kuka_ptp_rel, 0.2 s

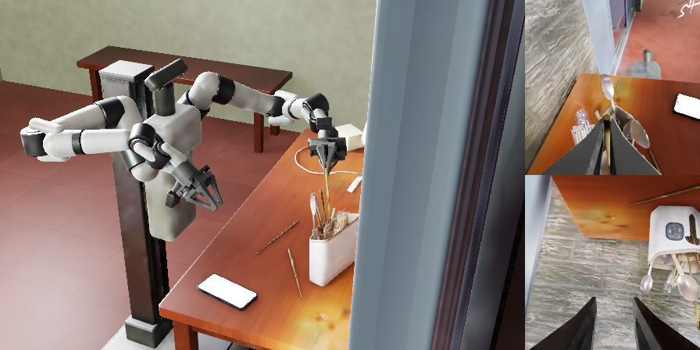R joints -132 111 -109 -138 -73 -43 -27, 333 -259 253, 78 -2 -63, -3 100 -7, 29. L joints -50 37 -27 -115 47 40 -36, 559 -51 298, 29 -88 -37, -96 -26 -13, 5. Torso joints 480. Base. Camera 1036 -1514 1133, -36 80 -49, 91 41 0

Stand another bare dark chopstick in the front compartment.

R: GRIP(28.9)
L: PTP_REL {A1 3.80, A2 0.57, A3 -2.06, A4 -0.36, A5 -2.77, A6 -3.07, A7 0.40}
L: GRIP(0.0)
